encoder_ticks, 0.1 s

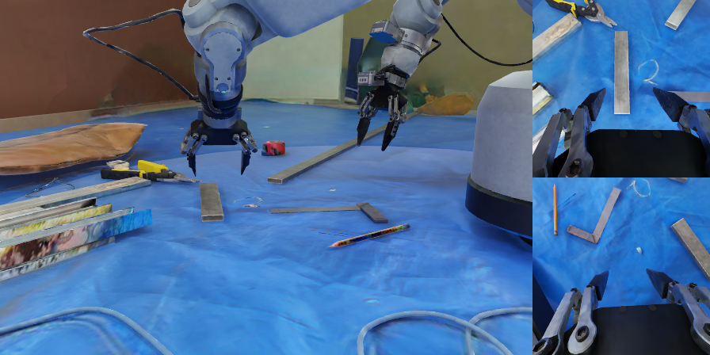R joints -16 49 -78 109 67 -34 30, 252 -20 101, 19 33 -93, 87 -50 0, 70. L joints 59 -51 -13 -73 1 16 49, 450 268 78, 33 -46 -82, -81 -58 0, 81. Camera -7 979 266, 44 -87 -23, -89 -45 0
1862,2604,1157,3292,2813,1658,2389,70,2723,1464,1901,1213,2063,2228,2610,81

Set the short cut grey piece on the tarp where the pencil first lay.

1862,2604,1157,3292,2813,1658,2389,70,2715,1470,1896,1228,2059,2218,2619,80
